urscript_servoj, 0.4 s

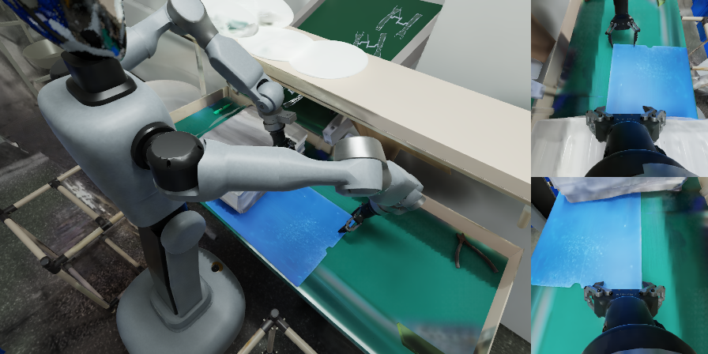R joints -159 -46 63 47 54 27 -59, 475 -423 5, -10 39 -91, 99 7 -8, 102. L joints 143 87 -76 -82 -95 30 19, 459 -135 115, 3 -34 -94, -100 -8 0, 102. Camera -159 -593 912, 49 45 -75, 69 -72 1
servoj([-2.7782, -0.8072, 1.1059, 0.8274, 0.9378, 0.4781, -1.0342]) # right
rq_move(0) # right
servoj([2.4917, 1.5106, -1.3235, -1.4232, -1.6586, 0.5235, 0.3249]) # left
rq_move(0) # left

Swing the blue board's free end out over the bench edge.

servoj([-2.7636, -0.7814, 1.0813, 0.8889, 0.9095, 0.4621, -1.0197]) # right
